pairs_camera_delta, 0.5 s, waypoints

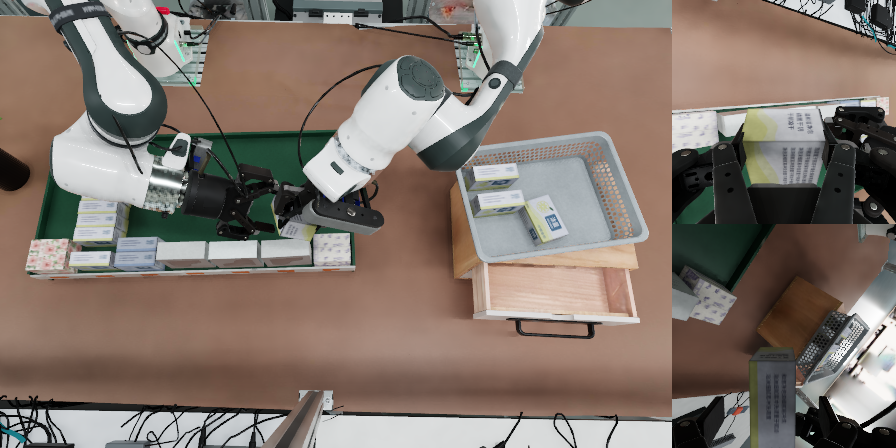R -102 -23 747, 85 18 49, 43 -77 -47, 81. L -71 4 727, -50 52 70, -86 -19 -48, 60. Camera 1071, 0 -32 -95

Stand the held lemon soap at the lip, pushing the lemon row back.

R: position x=-1 y=+1 z=+0 rotation rx=+0.0 ry=+0.0 rz=+0.1 grip=-40 | L: position x=+1 y=+0 z=+0 grip=-40
